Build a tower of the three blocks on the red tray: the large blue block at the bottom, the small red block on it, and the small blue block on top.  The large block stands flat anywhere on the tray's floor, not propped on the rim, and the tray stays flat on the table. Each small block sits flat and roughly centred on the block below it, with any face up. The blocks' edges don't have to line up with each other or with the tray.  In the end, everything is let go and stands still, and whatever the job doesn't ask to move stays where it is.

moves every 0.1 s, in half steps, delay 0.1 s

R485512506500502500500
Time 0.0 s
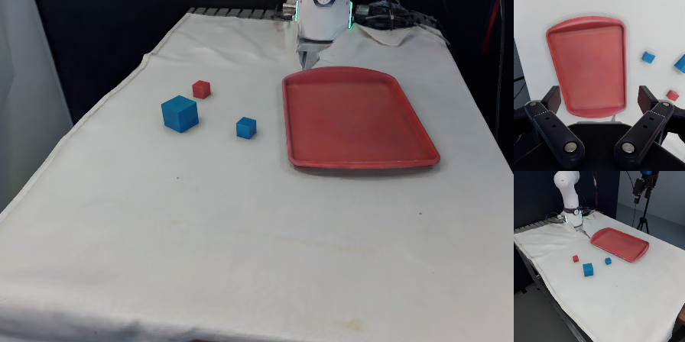C537 R529525409504600508401503512089e542441522

R467524513500504500500
R450538520499508502500
R446540522497508500500
R451536521497508500500
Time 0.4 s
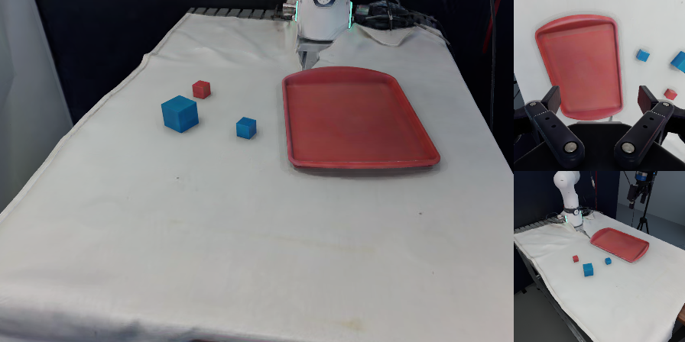C537 R521531412504600508401503517089e540440522

R451536521499508502500
R450538520499510502500
R450540520497510500500
R450540520496512502500
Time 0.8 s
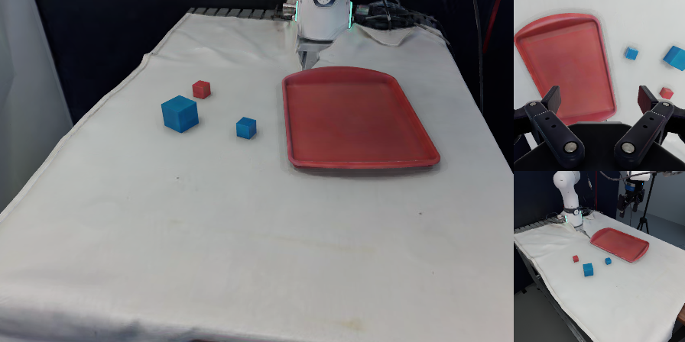C537 R510539416504600507403502524089e538440523

R450538520497512500500
R454536520499510502500
R450538520499512502500
R449542517497512500500
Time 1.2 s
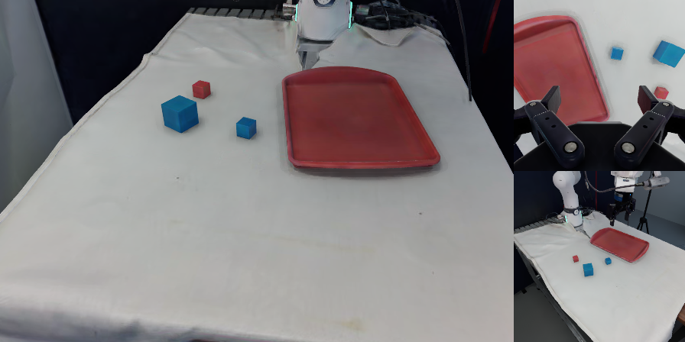C537 R499547421503600506405501532089e537440523

R452540516497512500500
R451538518497512500500
R451538518498512503500
R449540517499512502500
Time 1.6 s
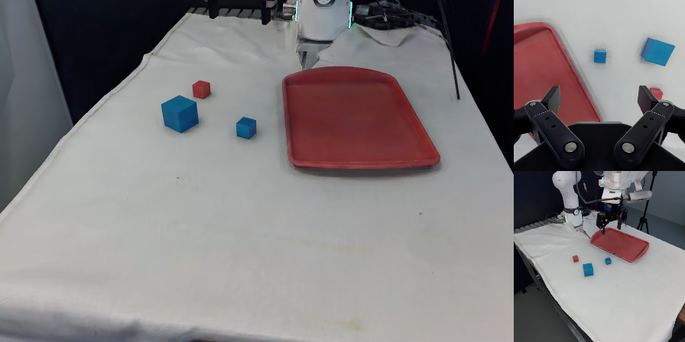C537 R488556425503600504409501542089e536441521

R451542518497512500500
R449540517497512500500
R450540520497510500500
R452540516499510502500
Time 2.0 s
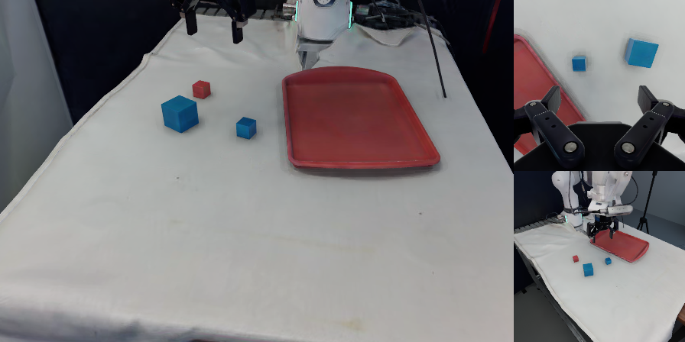C537 R477564429502600503413500550089e534443516

R452542514499510502500
R453544515499510502500
R455548516497510500500
R457548513497510500500
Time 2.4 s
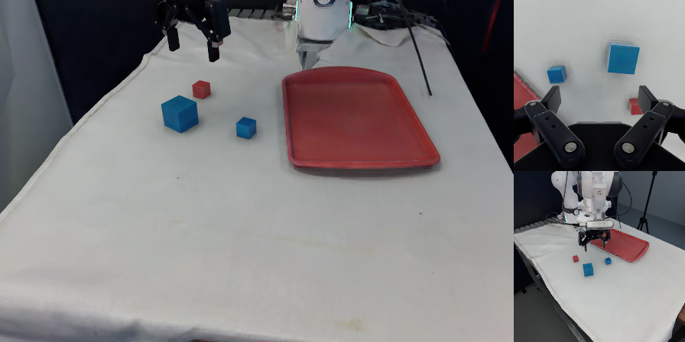C537 R467573433501600502418500557089e533446510

R464546510497508500500
R479528504
R487522500499502502500
R488524499499504502500
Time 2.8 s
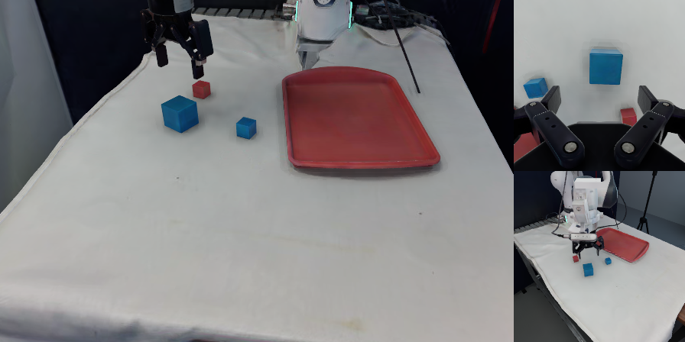C537 R461582436500600501421500561089e531450504

R486532502
R489526502498502499500
R492514497
R494510498
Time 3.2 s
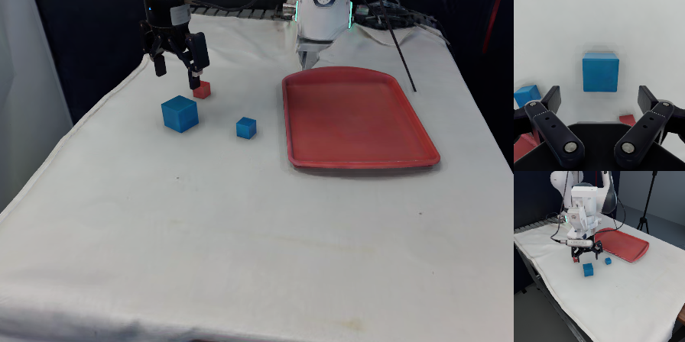C537 R458587437500600501422500562089e530453501

R496514499
R500516497
R498516496
R497514498
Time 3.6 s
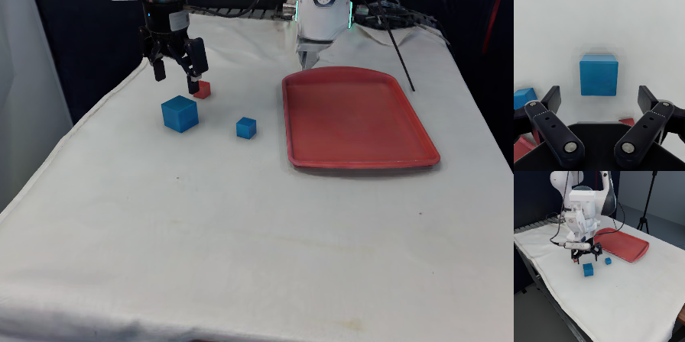C537 R458590437500600500422500563089e530454499

R497506498
hold
hold
hold
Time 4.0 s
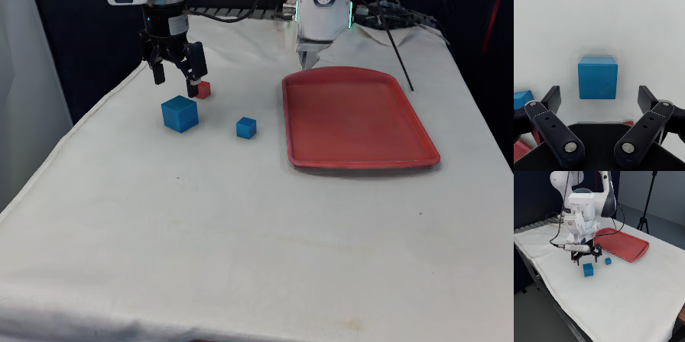C537 R457591437500600500422500562089e529455498

hold
R501518498
R502536497
R500548497
R498546496500502503500
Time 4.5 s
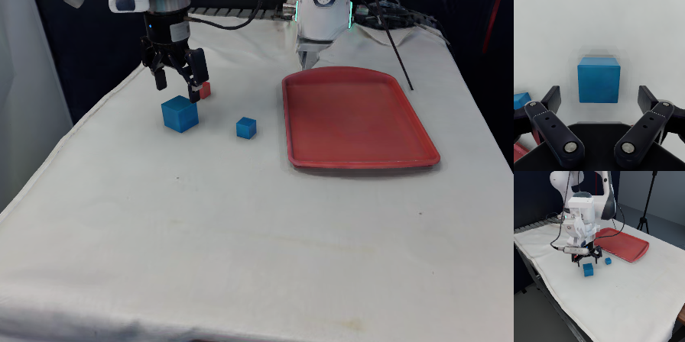C537 R458595437501600500422500563089e528457496

R498532496
R498526499
R498514499498500499460
R497506498498500499460
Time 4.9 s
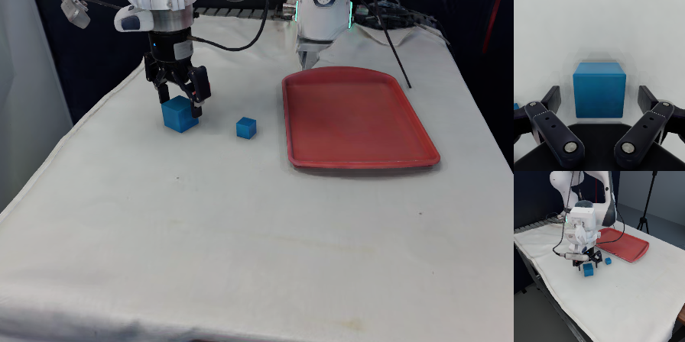C537 R458602437500600500423500563088e528460492

R498500496500500500460
R501502498500500500460
R501502498500500500460
R499502502502500501460
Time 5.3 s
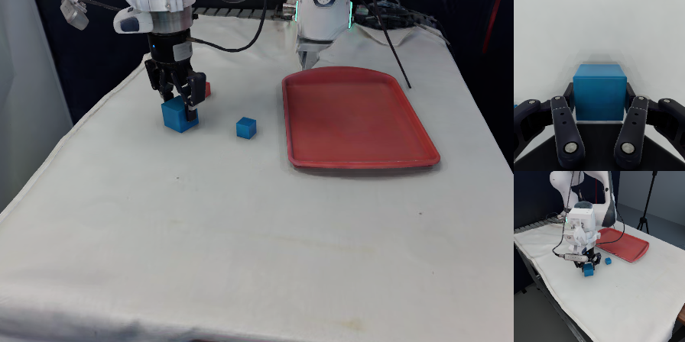C537 R458602436501600500422501563054e527460492

R499484502502500501460
R499468502502500501460
R502460501500500500460
R500466503
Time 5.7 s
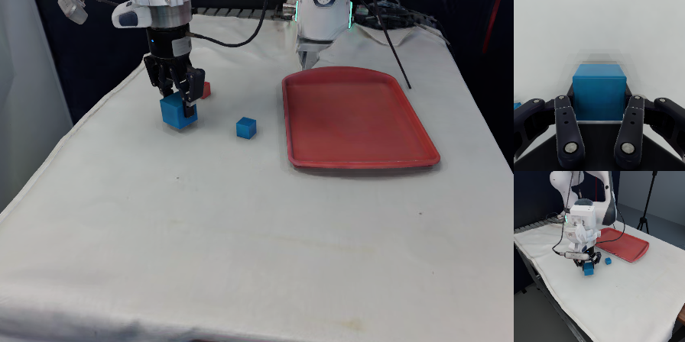C537 R458599436500600500422500563051e528459493

R501486506
R502496501
R502500501
hold
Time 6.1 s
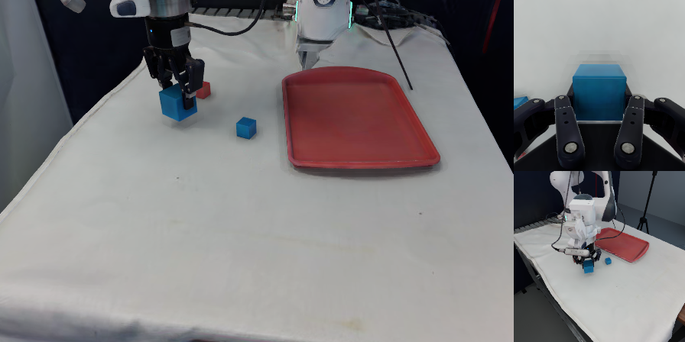C537 R458596436500600500422500563051e529457496

hold
hold
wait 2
R510480500
R517462501
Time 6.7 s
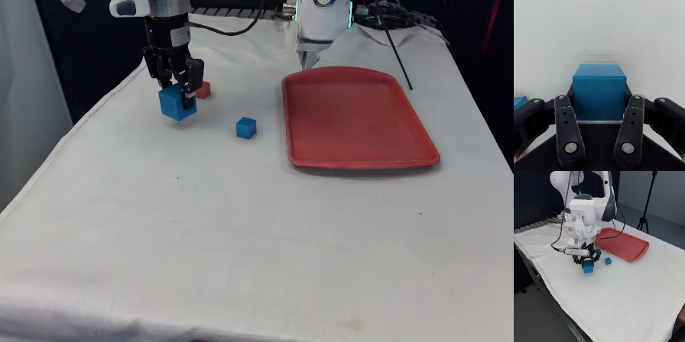C537 R458595436500600500422500563051e529456496

R543458500
R559470502
R571492506
R570498503
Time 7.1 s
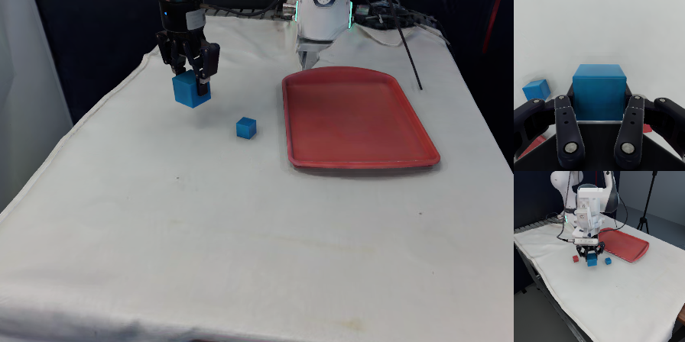C537 R467589436500600500422500563051e533451502

R565498504
R563496503
R567496501
R567500501
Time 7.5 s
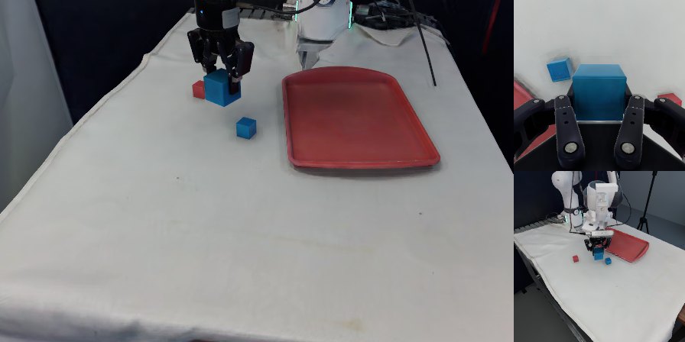C537 R482588436500600500422500563051e537448507

R564500501
R563500503
R563498503
R567498501
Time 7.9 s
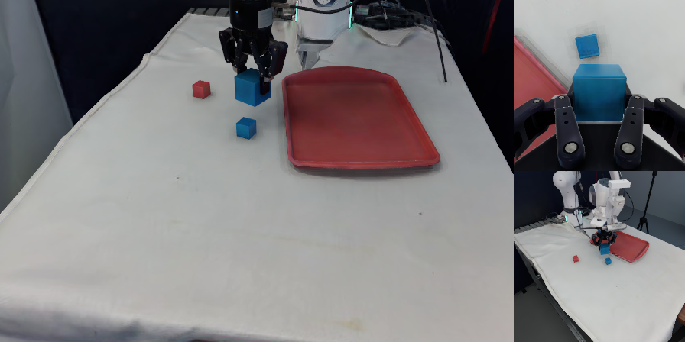C537 R496589437500600500422500563051e541445511

R567498501
R564498501
R564500501
R566500503
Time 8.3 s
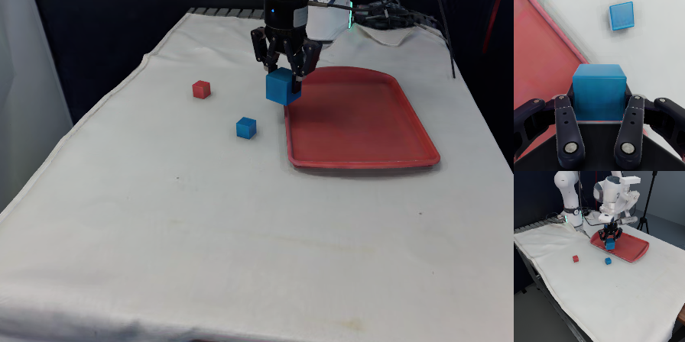C537 R511589437500600500422500563051e543443515

R567500501
R567500501
R566502500
R566504500
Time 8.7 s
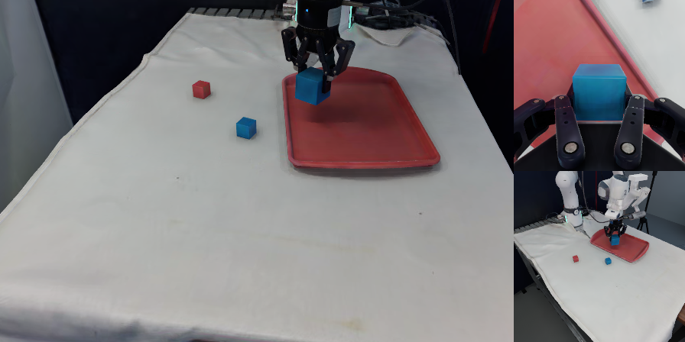C537 R525589437500600500422500563051e546442518

R566512500
R556518500
R533516500
R518522499
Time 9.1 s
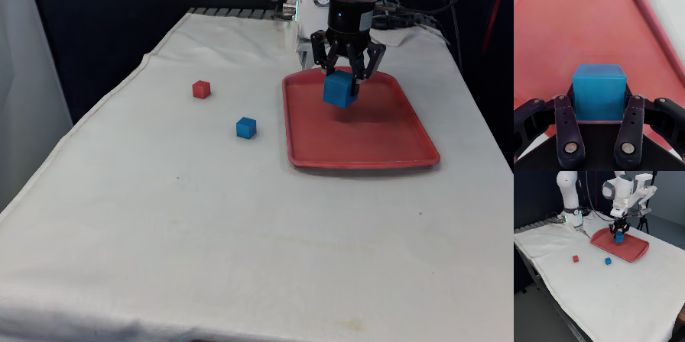C537 R537592437500600500422500563051e549443517

R514524498
R515528497
R514524495
R509514494
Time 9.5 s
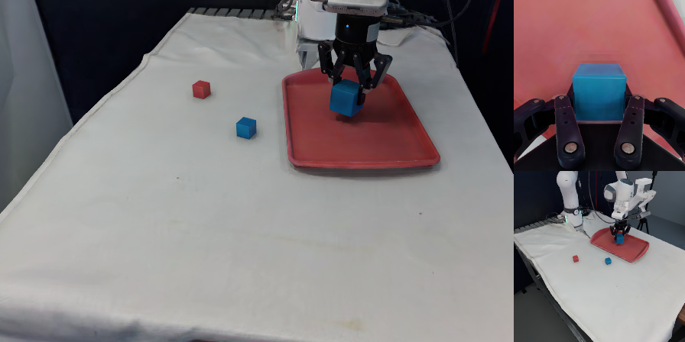C537 R541597438499600500422499563051e553445514

R504512498
R502514497
R500516497
R501516496
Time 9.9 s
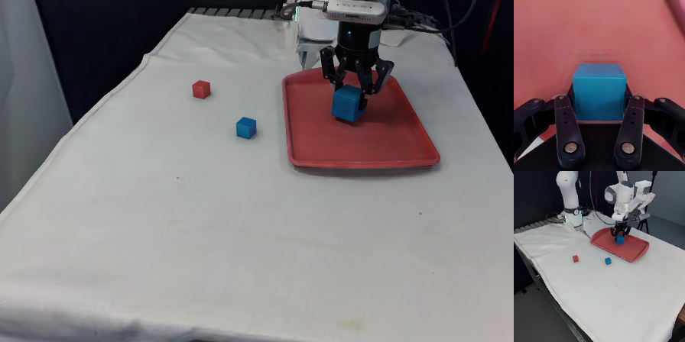C537 R541599438500600500422499563051e554446511

R501514496
R502508497
hold
hold
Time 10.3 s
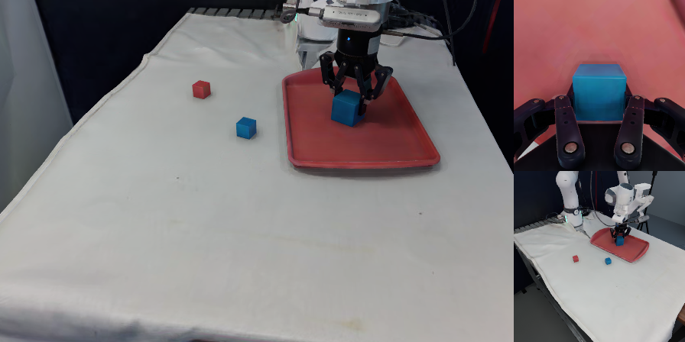C537 R541601438500600500422499563051e555448509

hold
R501500498500500500516
R501500498500500500516
R500500500500500500516
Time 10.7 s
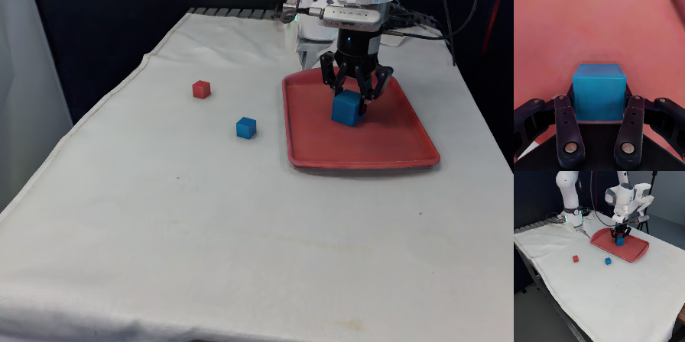C537 R542601437500600500422500563054e555447509

R500500500500500500509
R499478502
R497456500
R484438508
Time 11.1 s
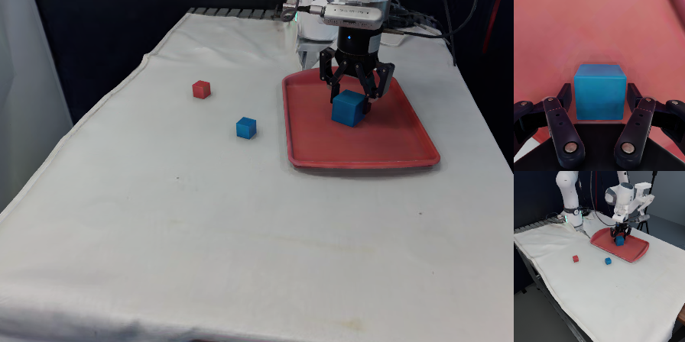C537 R542599437500600500422500563067e554446511

R469438517
R448462526502498501500
R440480529
R435490529500496500500
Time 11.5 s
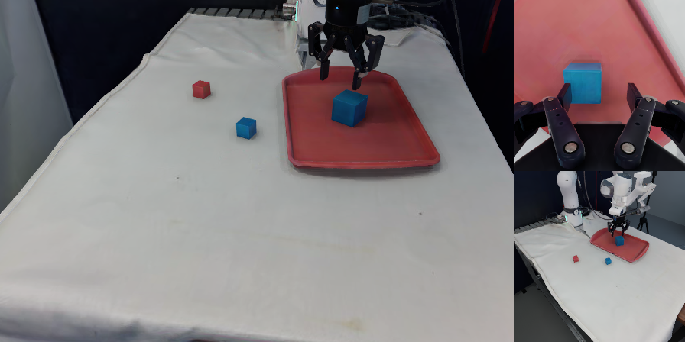C537 R534589440500600500422500563067e546441521

R437494527
R438496525498494499500
R435502529500494500500
R435502529500494500500
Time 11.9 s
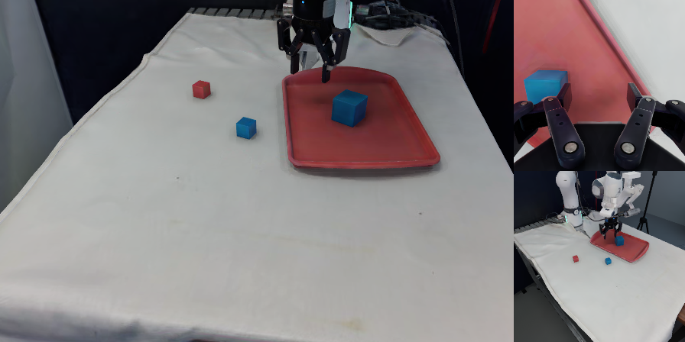C537 R520588445500600500420500560067e540440525

R437500527
R437500527500494500500
R437502527500494500500
R437502527500494500500
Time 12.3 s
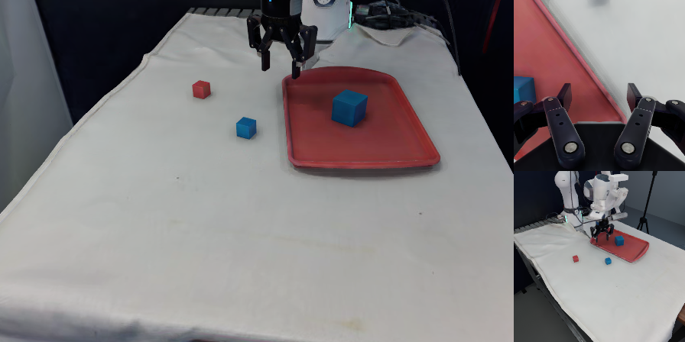C537 R506588451500600500418500557067e536439526

R437502527
R437502527500494500500
R438504525500494500500
R436502524500494500500
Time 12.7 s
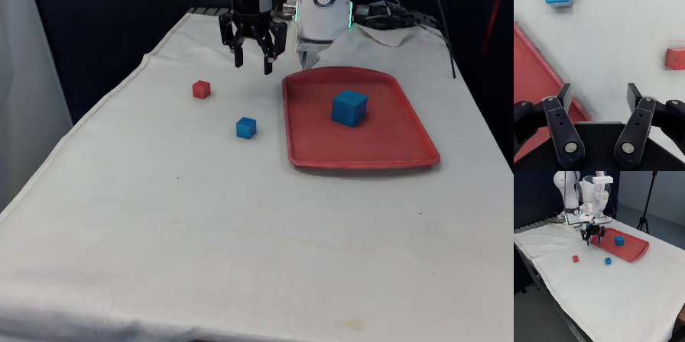C537 R493588457500600500415500553067e534440526

R435504526
R435502526500496500500
R436504524500494500500
R465502513
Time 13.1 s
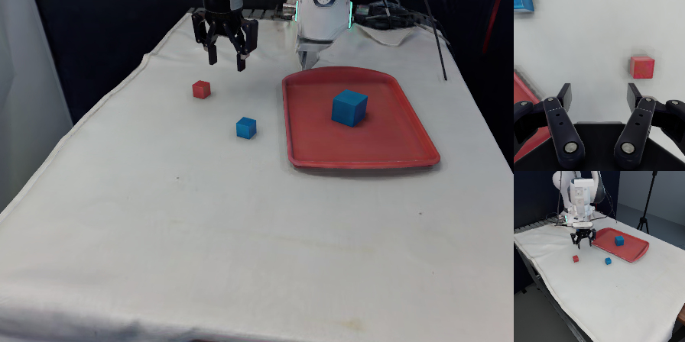C537 R479589462500600500414500550067e532440524

R472506511
R472508511
R458510516502498501500
R474506511
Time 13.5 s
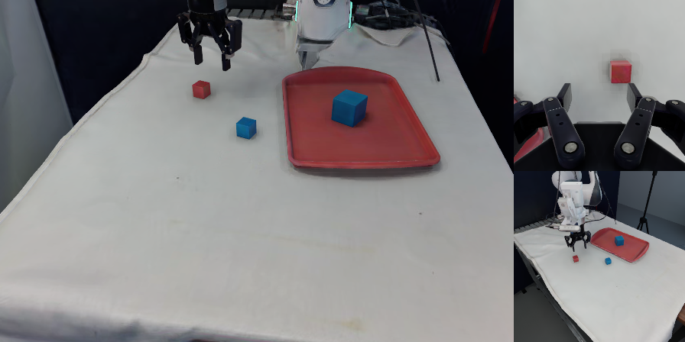C537 R471590465500600500413500549067e532442520

R490510503
R490516503
R484518505
R488512503
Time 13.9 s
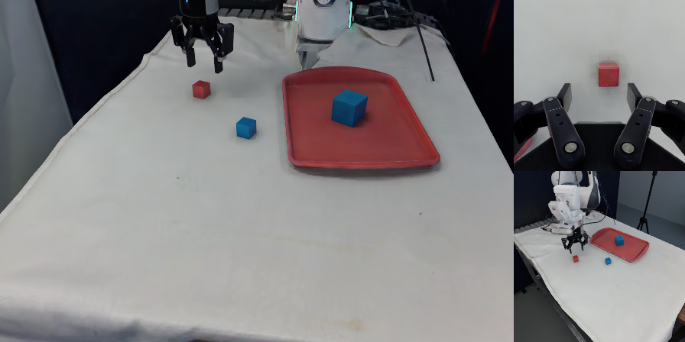C537 R467593467500600501413500549067e531443517

R493510500
R490510503
R489512504500498500500
R490510503
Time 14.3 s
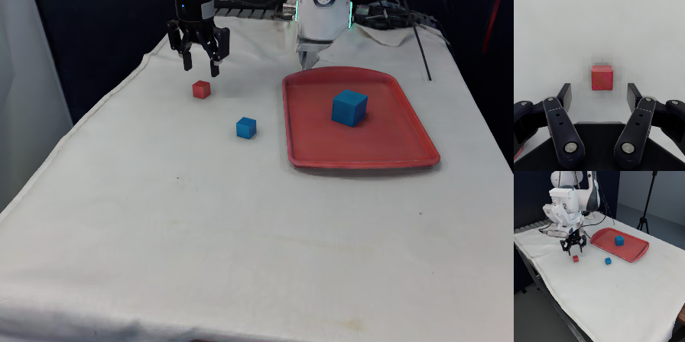C537 R466595468500600500412500548067e530445514

R494506501
hold
hold
hold
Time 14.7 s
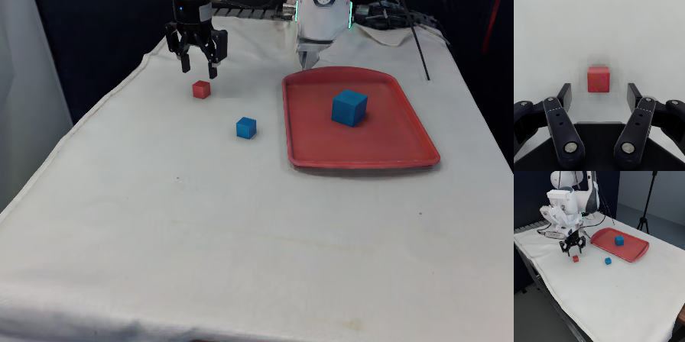C537 R465596468500600500412500548067e530446511

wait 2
R500518500
R501536498
R500544500
R500538497
R498520496
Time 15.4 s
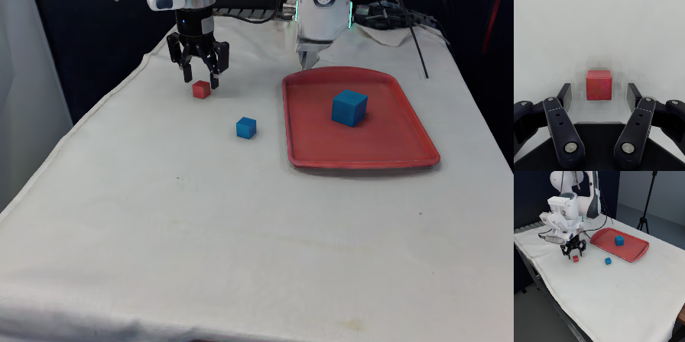C537 R465603468500600501412499548067e529449506

R498512499
R498506499498500499460
R500504497498500499460
R497504500500500500460
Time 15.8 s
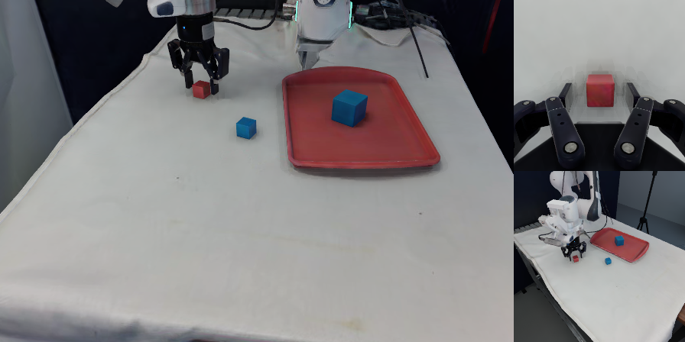C537 R465605468500600500412500548059e528451504

R500502500500500500460
R501500498500498500460
R500500500500500500466
R500482500500500500471
